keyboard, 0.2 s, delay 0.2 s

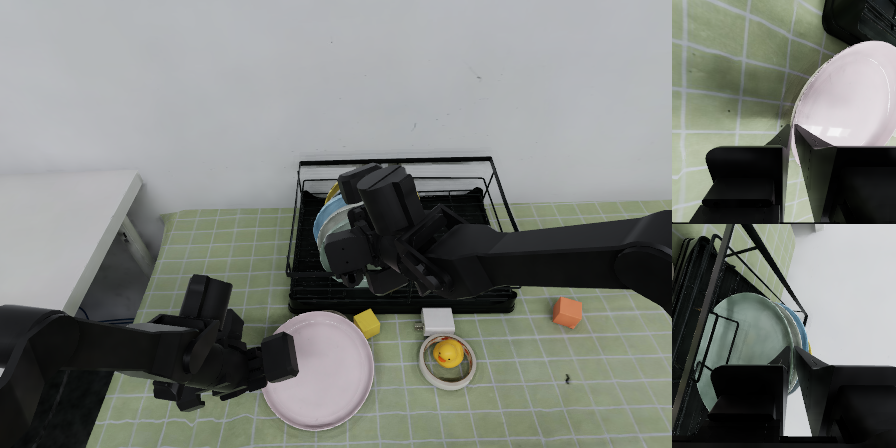R 14 472 431, -35 52 78, -24 -86 46, 3. L -149 634 243, 30 93 22, 93 -34 15, 3. Camera 663, -3 74 67, 100 4 0

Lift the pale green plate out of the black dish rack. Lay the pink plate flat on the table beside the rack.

R> r7 i1 x3 L> r5 s1 x3
